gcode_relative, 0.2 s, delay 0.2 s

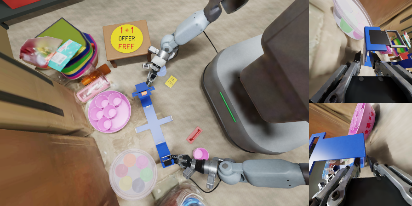R 363 -293 64, 73 55 -39, -3 -55 -84, 23. L 392 126 81, 76 -49 -43, -5 -70 71, 23. Camera 418 -16 937, -8 -19 -98, -92 39 0

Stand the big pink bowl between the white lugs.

T1 G91 G1 X-20.5 Y5.1 Z22.2 A-2.8 B0.4 C1.1 S23.7
T2 G91 G1 X-26.6 Y12.9 Z16.9 A3.0 B2.2 C-0.5 S32.2
